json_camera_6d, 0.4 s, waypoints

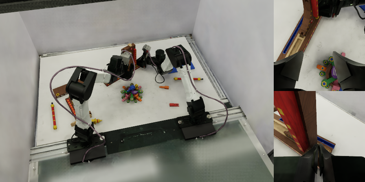R -10 -201 1573, -95 -22 23, 31 -75 59, 0. L -66 -117 1419, 38 -30 88, 90 34 -27, 73. Camera 1148, 0 -62 -78
{"right": {"position": [-0.010, -0.201, 1.573], "rotation": [-0.045, -0.629, -0.777, 0.314, -0.747, 0.586], "gripper": 0.000}, "left": {"position": [-0.066, -0.117, 1.419], "rotation": [0.216, -0.891, -0.400, 0.901, 0.340, -0.269], "gripper": 0.073}}

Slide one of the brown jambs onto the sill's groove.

{"right": {"position": [-0.008, -0.201, 1.567], "rotation": [-0.040, -0.632, -0.774, 0.290, -0.748, 0.597], "gripper": 0.000}, "left": {"position": [-0.066, -0.117, 1.419], "rotation": [0.216, -0.891, -0.400, 0.901, 0.340, -0.270], "gripper": 0.073}}
